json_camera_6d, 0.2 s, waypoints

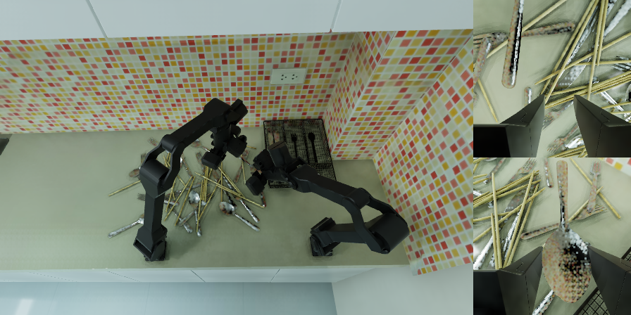R 75 48 924, -51 -2 86, 67 -64 38, 37. L -55 -6 926, -4 53 85, -45 75 -49, 28. Camera 896, -3 -53 -84
{"right": {"position": [0.075, 0.048, 0.924], "rotation": [-0.547, -0.766, -0.339, 0.667, -0.643, 0.376], "gripper": 0.037}, "left": {"position": [-0.055, -0.006, 0.926], "rotation": [0.892, 0.403, -0.205, -0.450, 0.749, -0.486], "gripper": 0.028}}

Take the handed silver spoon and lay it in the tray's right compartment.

{"right": {"position": [0.136, 0.030, 0.928], "rotation": [-0.499, -0.835, -0.231, 0.796, -0.548, 0.259], "gripper": 0.000}, "left": {"position": [-0.071, 0.031, 0.913], "rotation": [0.998, 0.062, -0.019, -0.063, 0.845, -0.531], "gripper": 0.028}}
